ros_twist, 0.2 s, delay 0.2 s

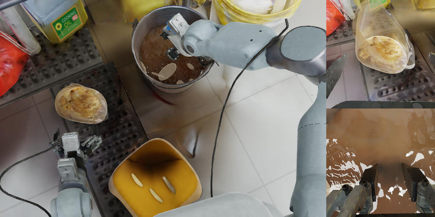R 621 -143 157, 33 16 -93, 47 -88 1, 33. L 433 214 245, 83 -11 -55, -14 -99 -1, 101. Camera 107 37 1437, 25 -7 -97, -28 -96 0

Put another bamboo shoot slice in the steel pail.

right_twist: {linear: {x: -0.104, y: 0.020, z: 0.203}, angular: {x: 0.01, y: 0.03, z: 0.04}}
right_gripper: {position: 0.034}
left_twist: {linear: {x: 0.000, y: 0.000, z: 0.000}, angular: {x: 0.00, y: 0.00, z: 0.00}}
left_gripper: {position: 0.101}
